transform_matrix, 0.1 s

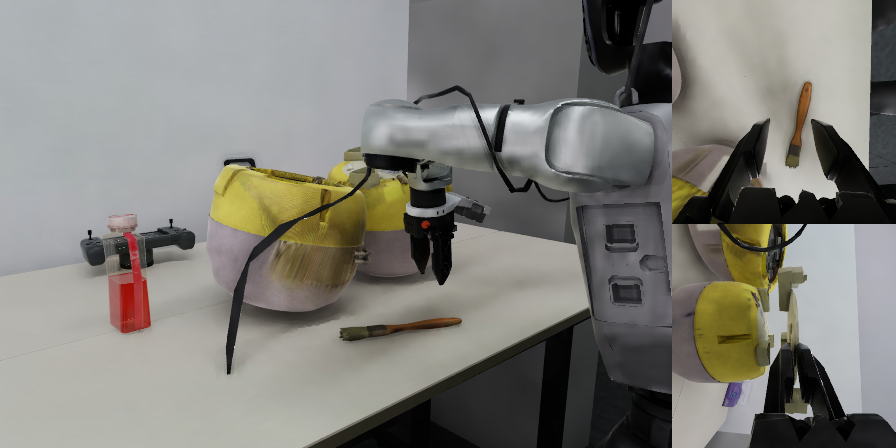R 329 -141 264, 74 67 -3, -8 13 99, 4. L 266 36 79, 1 -14 -99, -95 29 -5, 44. Camera -239 652 319, 74 -64 -21, -65 -76 0
right matrix: -0.668 -0.077 0.740 0.329 0.729 0.133 0.671 -0.141 -0.150 0.988 -0.033 0.264; gripper: 0.004
left matrix: -0.298 -0.954 0.010 0.266 -0.945 0.294 -0.141 0.036 0.132 -0.051 -0.990 0.079; gripper: 0.044

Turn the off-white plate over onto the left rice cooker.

right matrix: -0.595 0.186 0.782 0.353 0.782 -0.093 0.617 -0.137 0.188 0.978 -0.090 0.301; gripper: 0.000
left matrix: -0.239 -0.969 0.057 0.294 -0.810 0.167 -0.562 0.006 0.535 -0.180 -0.825 0.132; gripper: 0.055
